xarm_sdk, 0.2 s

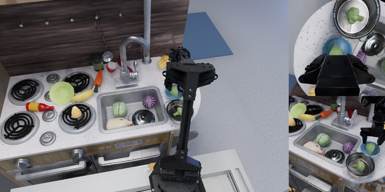R 359 -92 60, -1 0 -100, -39 92 1, 44. Camera -181 122 711, 61 -11 -79, -18 -98 0
arm.set_servo_cartesian([358.5, -92.5, 60.4, 179.7, -0.7, -157.0])
arm.set_gripper_position(754)

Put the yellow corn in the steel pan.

arm.set_servo_cartesian([358.4, -91.7, 62.5, 180.8, 0.7, -156.9])
arm.set_gripper_position(733)
